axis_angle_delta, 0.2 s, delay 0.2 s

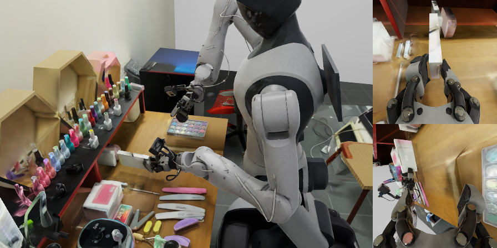R 395 -98 139, 47 59 -66, -17 -67 -72, 90. L 448 154 79, 95 -8 -29, -6 -99 9, 20. Camera 88 950 890, 19 -79 -58, -97 -23 0

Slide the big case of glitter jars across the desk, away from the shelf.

right position: -1.5 -5.8 -0.4; rotation: -0.92 0.24 0.32 11.7; gripper: 9.0
left position: 1.2 1.4 -1.7; rotation: 0.62 -0.10 0.78 8.0; gripper: 0.0
